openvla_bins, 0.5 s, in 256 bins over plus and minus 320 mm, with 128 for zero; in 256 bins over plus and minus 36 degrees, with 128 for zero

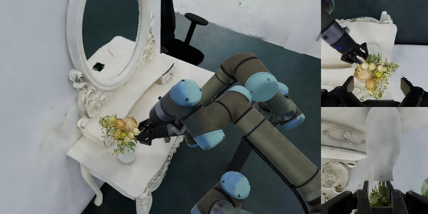R -130 126 1148, -97 16 17, 2 77 -63, 36. L -51 75 910, -40 37 84, -50 67 -54, 87. Camera 1158, 1 -64 -77

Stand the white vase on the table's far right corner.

129 133 130 128 115 124 173 128 128 128 128 128 128 254
